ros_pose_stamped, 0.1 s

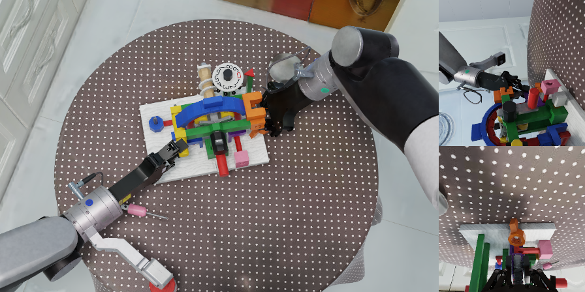R 517 -57 69, -14 52 -84, -97 -25 0, 16. L 434 81 122, 70 -70 -13, -4 15 -99, 16. Camera 123 -6 1075, 32 2 -95, 6 -100 0
right_pose: {position: {x: 0.5174, y: -0.0566, z: 0.0688}, orientation: {x: -0.758, y: 0.589, z: 0.224, w: 0.171}}
right_gripper: {position: 0.0156}
left_pose: {position: {x: 0.4338, y: 0.0805, z: 0.1224}, orientation: {x: -0.258, y: 0.708, z: -0.597, w: 0.276}}
left_gripper: {position: 0.0158}

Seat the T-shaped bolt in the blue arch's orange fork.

right_pose: {position: {x: 0.5165, y: -0.0565, z: 0.0688}, orientation: {x: -0.757, y: 0.589, z: 0.225, w: 0.171}}
right_gripper: {position: 0.0101}
left_pose: {position: {x: 0.4337, y: 0.0805, z: 0.1224}, orientation: {x: -0.257, y: 0.707, z: -0.598, w: 0.275}}
left_gripper: {position: 0.0000}
